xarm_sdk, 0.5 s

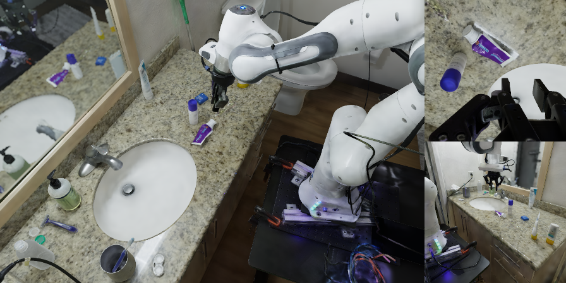R 430 -75 218, 17 12 -98, -46 89 3, 33. Camera 213 603 1000, 19 -55 -81, -95 -32 0
arm.set_servo_cartesian([430.5, -74.9, 217.9, 178.5, 11.5, -152.8])
arm.set_gripper_position(319)

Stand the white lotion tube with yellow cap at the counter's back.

arm.set_servo_cartesian([422.4, -151.2, 218.1, 180.5, 14.0, -152.6])
arm.set_gripper_position(316)
